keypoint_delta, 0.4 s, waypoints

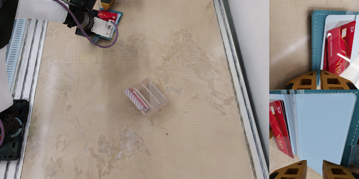R -157 727 638, 13 84 52, -26 54 -80, 17. L -114 740 755, -18 74 -65, -20 -68 -71, 0. Camera 753, 1 90 44, 100 -1 0

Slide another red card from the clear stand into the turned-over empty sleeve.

R494502490509433554515458564 L500501499498502504499502504
